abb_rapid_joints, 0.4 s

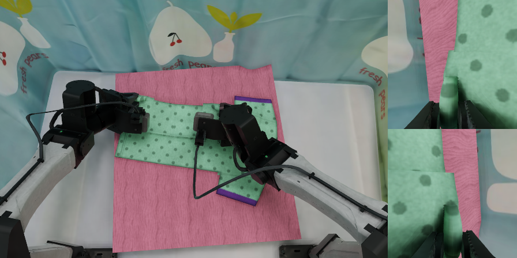R joints 40 89 53 -2 19 -61, 363 -73 141, 77 23 -59, 62 -8 78, 12. L joints -12 88 51 0 22 88, 400 161 134, 63 -51 -58, -63 10 -77, 12. Camera 50 0 881, 34 1 -94, -2 -100 -1
T_ROB_R: MoveAbsJ [40.1,88.7,52.9,-2.2,18.8,-61.0], vmax, fine, tool0;
T_ROB_R: g_MoveTo 12.2;
T_ROB_L: MoveAbsJ [-11.9,88.4,50.5,-0.5,21.8,87.7], vmax, fine, tool0;
T_ROB_L: g_MoveTo 12.1;

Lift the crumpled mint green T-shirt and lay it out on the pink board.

T_ROB_R: MoveAbsJ [40.4,88.4,52.5,-2.3,19.6,-60.7], vmax, fine, tool0;
T_ROB_R: g_MoveTo 0.0;
T_ROB_L: MoveAbsJ [-11.9,88.0,50.5,0.0,22.3,87.7], vmax, fine, tool0;
T_ROB_L: g_MoveTo 0.0;
